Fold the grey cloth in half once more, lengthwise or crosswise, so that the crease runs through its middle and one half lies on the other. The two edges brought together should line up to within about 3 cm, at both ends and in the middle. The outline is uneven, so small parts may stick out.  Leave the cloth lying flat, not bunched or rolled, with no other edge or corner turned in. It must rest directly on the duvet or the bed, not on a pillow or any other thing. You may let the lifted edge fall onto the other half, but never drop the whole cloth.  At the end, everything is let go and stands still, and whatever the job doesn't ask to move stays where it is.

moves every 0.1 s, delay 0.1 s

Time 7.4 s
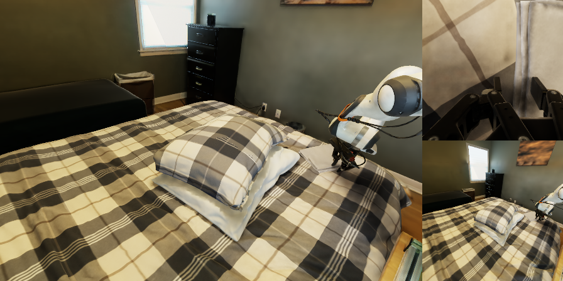C531 R674670474493598520475478594040e638536378

R501501506
R501500505
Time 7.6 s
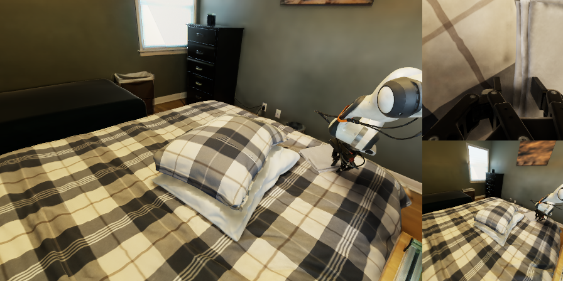C531 R674670475493598521475478594040e638537378

R501500504
R501501503
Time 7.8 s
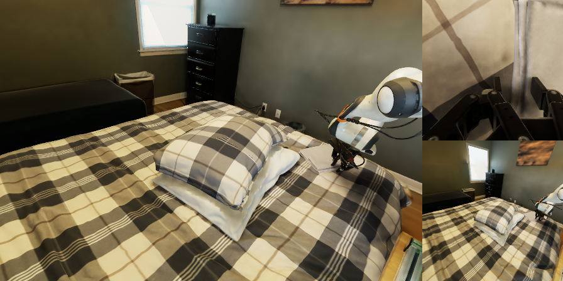C531 R674670475493598521475478594040e638537378

R501501503
hold
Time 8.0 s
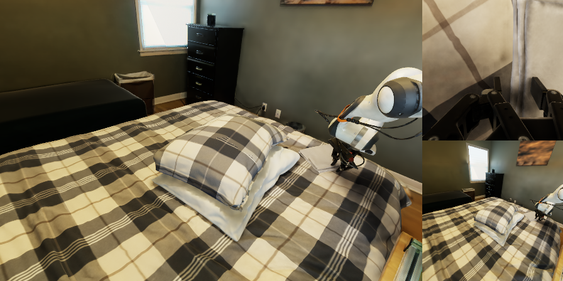C531 R674670476494597522475477594040e638537378

hold
hold
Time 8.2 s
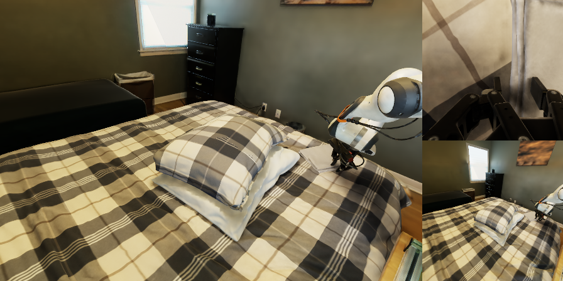C531 R674670476494597523475476594040e638537378

hold
hold
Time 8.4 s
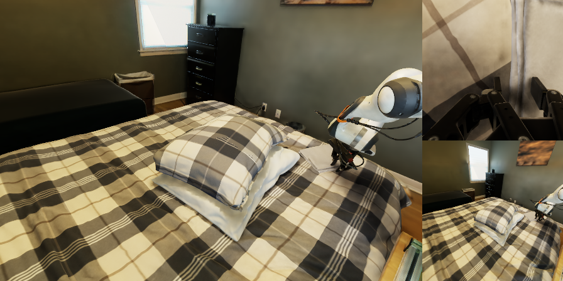C531 R674670476494597523476476594040e638537378

R500499499500499500460
R500499499500499500460
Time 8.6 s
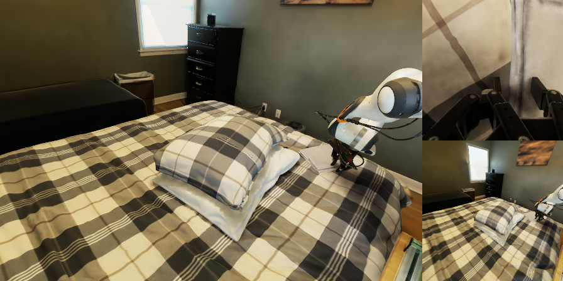C531 R674670476494597523475476594039e638537378

R500500499500499500462
R500500498500500500471
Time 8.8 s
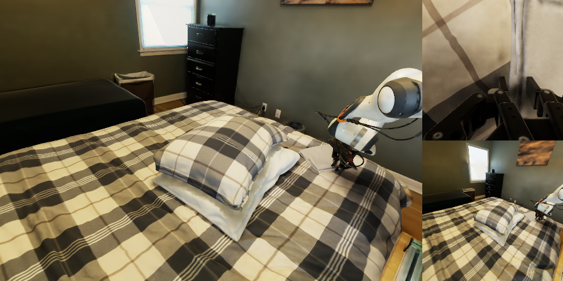C531 R674670476494597523475476594024e638537378

R500500498500500500481
R500500498500500500490
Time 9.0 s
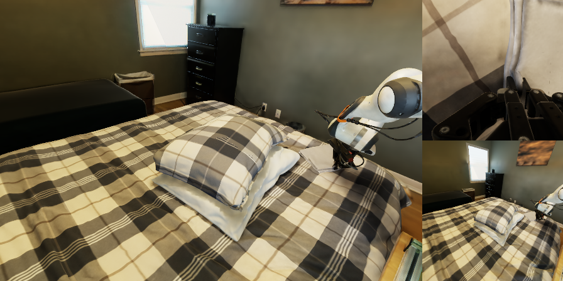C531 R674670476494597523475476594010e639537378

R500500498500500500491
R500500498500500500491
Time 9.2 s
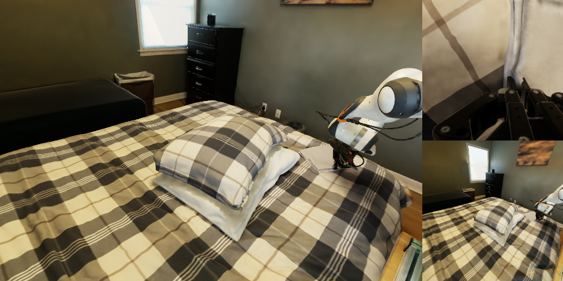C531 R674670476494597524475476594009e639537378

R500500498500500500491
R500500498
R500500498
R500500498
R500499498
hold
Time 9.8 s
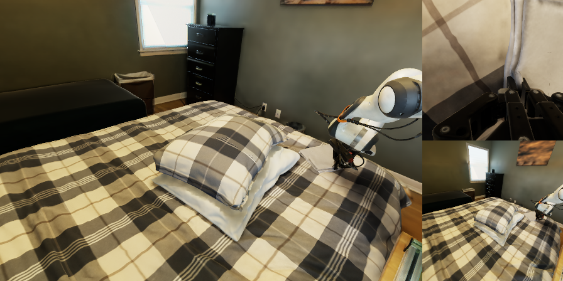C531 R674671476494597524475476594009e639537378

hold
hold
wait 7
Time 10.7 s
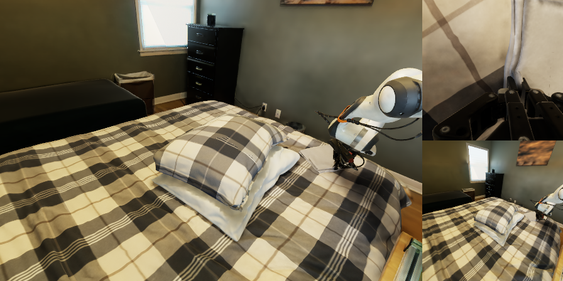C531 R674670476494597524475476594009e639537378

hold
hold
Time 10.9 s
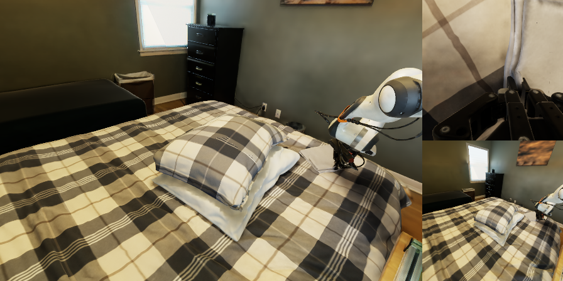C531 R674670476494597524475476594009e639537378

hold
R501494495499500500491
R502487490498501500491
R505479481496501500491
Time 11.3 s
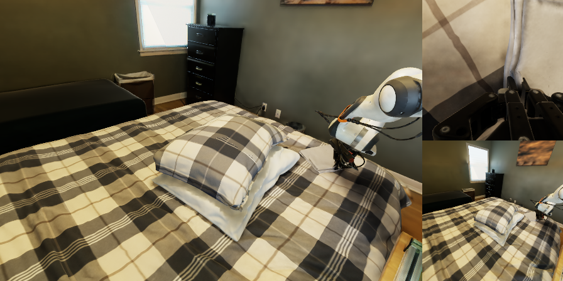C531 R674670475494597523475476594009e639536377

R507472473495501499491
R509475464492500499491
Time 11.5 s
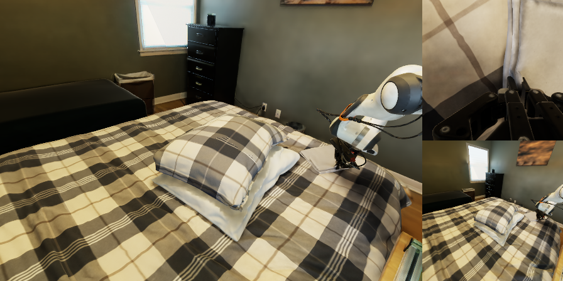C531 R675668474494597523476476594009e639533377

R509481456490499498491
R510487453489498497491
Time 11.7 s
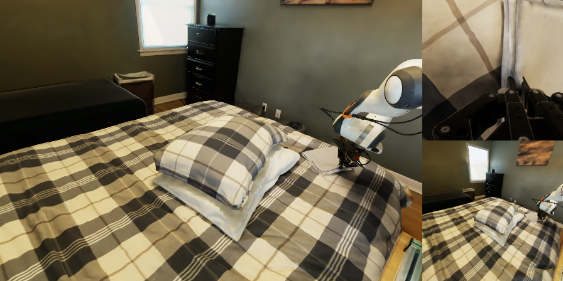C531 R676664470494598521476478595009e638529375

R512490453488497497491
R517490459488490496491
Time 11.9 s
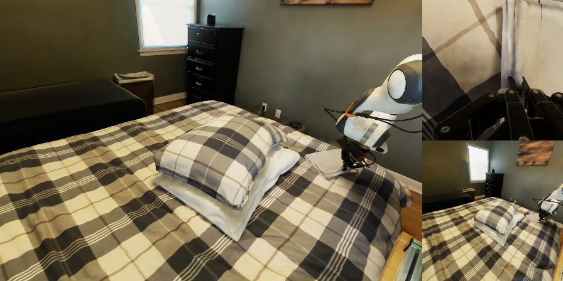C531 R678663463495599516475483595009e637526374

R522488466489484496491
R527486476491476496491
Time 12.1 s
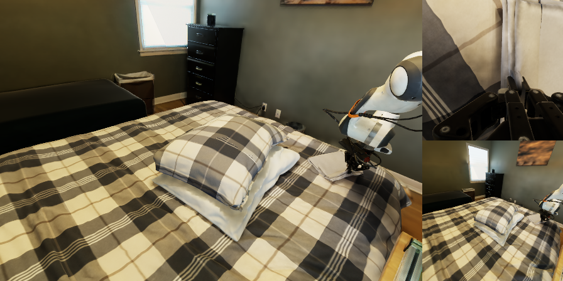C531 R680662457496599511470488595009e637523373

R530486484492472496491
R530485492495469498491
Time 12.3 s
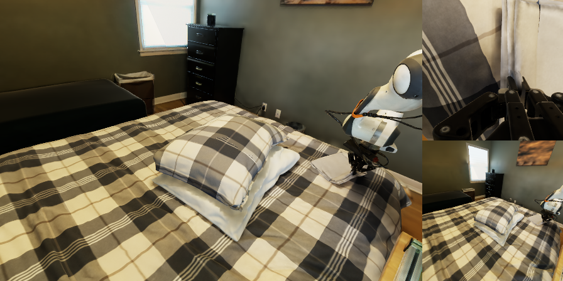C531 R683661454497600507459493591009e638522372

R530486498496467498491
R526484505498466499491
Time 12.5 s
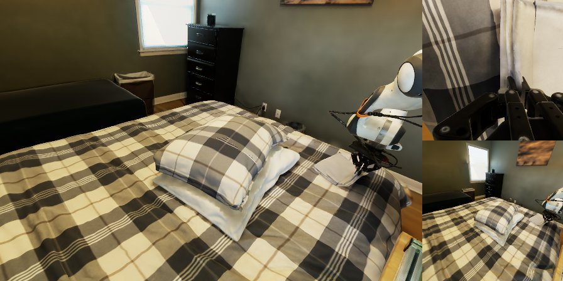C531 R687659451498600504445495583009e640521371

R522483511498466500491
R512477515499474500491
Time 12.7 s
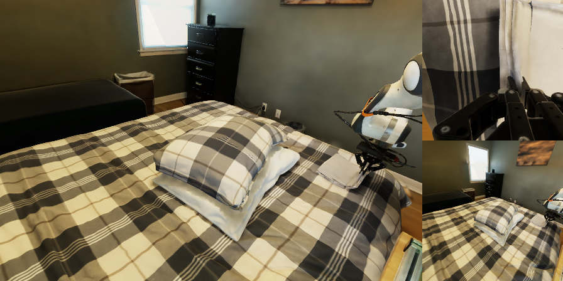C531 R691658451498600503432496573009e643520371

R504471517499481500491
R493468519499489500491
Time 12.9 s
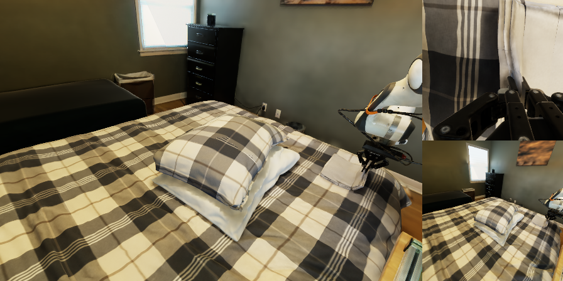C531 R693655452497600503423496563009e645519370

R484466521498493500491
R479469522498496499491
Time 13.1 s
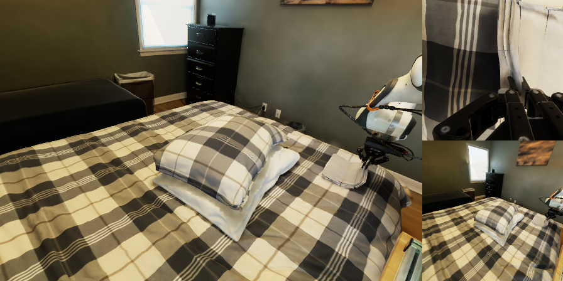C531 R691651455496600503419495559009e645517369

R476473523498498498491
R474481524496500496491
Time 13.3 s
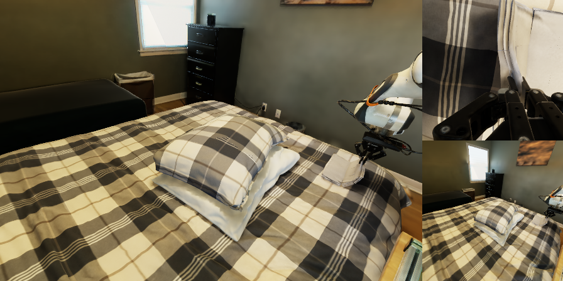C531 R688646457496600503417494556009e643515368

R474487524495502495491
R475495525493503491491
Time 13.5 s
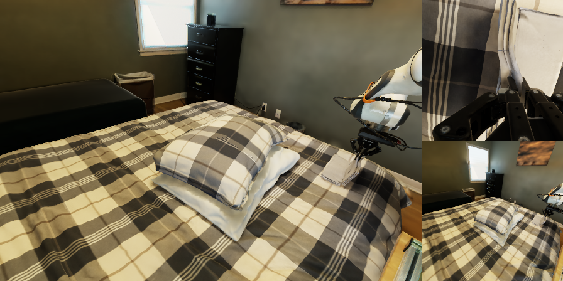C531 R682643460495600503417495555009e641515368

R477501526492503488491
R480508528490503485491
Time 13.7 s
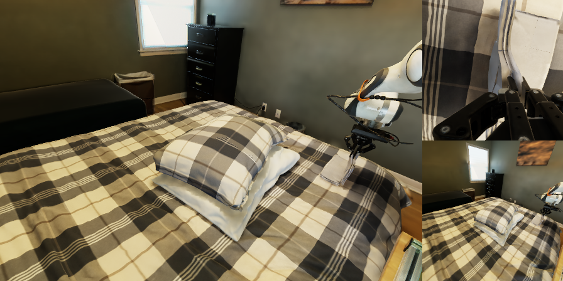C531 R677642463497600500417497555009e638515368

R482514530489502482491
R483518531489502480491
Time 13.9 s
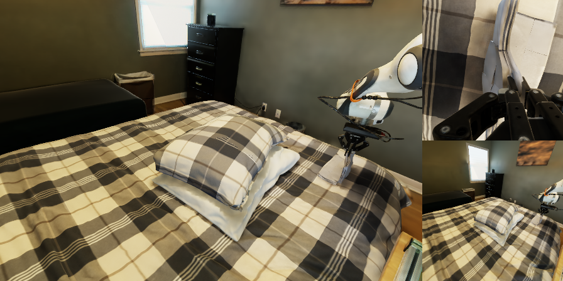C531 R671642465502600496417504555009e634517370

R484520533489502479491
R483520534491502481491
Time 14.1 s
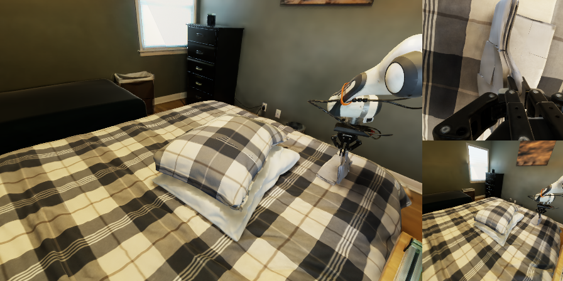C531 R667644467508599490417512555009e630522372

R483519535493502483491
R486519534495501485491
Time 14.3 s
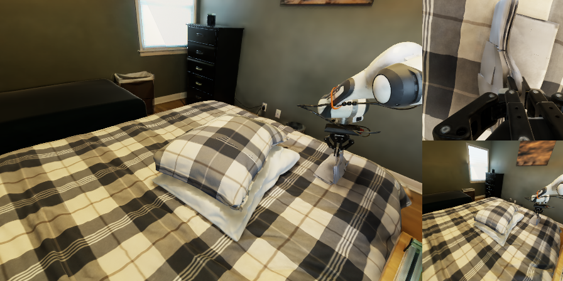C531 R663646470514598486418520554009e627528375

R488519531496501486491
R494518526497501488491
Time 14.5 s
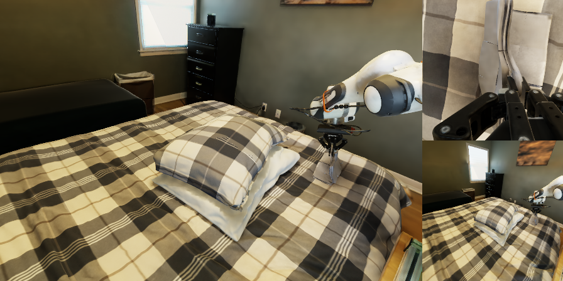C531 R659649473518597483419524554009e625535377

R498517521498501490491
R502512516499501492491
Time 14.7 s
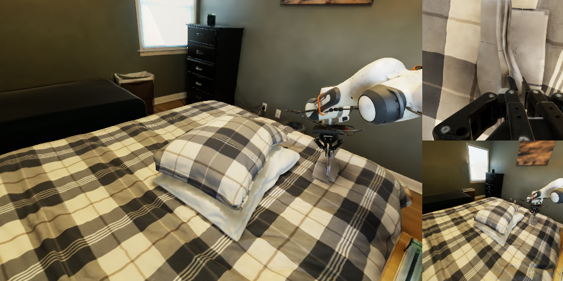C531 R657651476520596481420527553009e625540378

R505507513500501493491
R507504511501502493491
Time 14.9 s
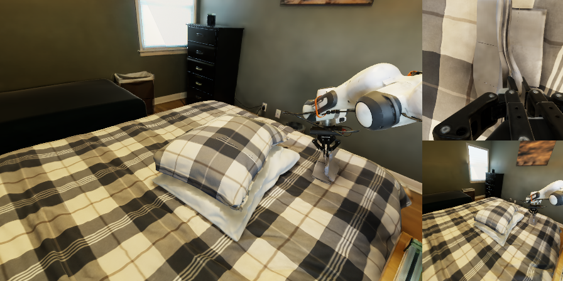C531 R656653477522596481420529553009e625544379

R507502509501502493491
R506502508500502494491
